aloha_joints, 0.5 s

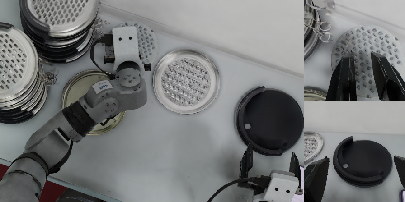R joints 3 -9 -23 -26 9 33 35, 295 -210 103, 92 25 -31, 25 -97 -4, 80. L joints -42 19 -23 15 -66 28 74, 384 153 39, 62 40 -68, 52 -85 -3, 21. Camera 147 -23 991, 16 8 -98, 43 -90 0
[-0.739, 0.331, -0.400, 0.268, -1.154, 0.489, 1.294, 0.26, 0.060, -0.158, -0.399, -0.462, 0.153, 0.577, 0.605, 1.00]

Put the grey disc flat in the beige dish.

[-0.839, 0.196, -0.351, 0.486, -1.025, 0.365, 1.289, 0.18, 0.060, -0.158, -0.399, -0.462, 0.153, 0.577, 0.605, 1.00]
